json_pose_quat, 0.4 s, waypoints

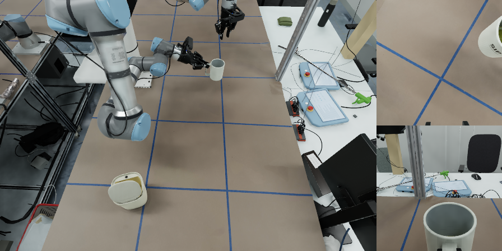R 486 -163 232, 90 4 -44, 4 -100 -1, 20. L 586 13 300, 1 0 -100, -87 -50 0, 42. Camera 437 -1115 1020, -4 56 -83, 100 5 -1
{"right": {"position": [0.486, -0.163, 0.232], "rotation": [0.012, -0.849, -0.015, -0.529], "gripper": 0.020}, "left": {"position": [0.586, 0.013, 0.300], "rotation": [0.001, -0.865, 0.501, -0.003], "gripper": 0.042}}

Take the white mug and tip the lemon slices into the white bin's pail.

{"right": {"position": [0.441, -0.287, 0.237], "rotation": [-0.130, -0.821, 0.204, -0.516], "gripper": 0.000}, "left": {"position": [0.585, 0.013, 0.300]}}
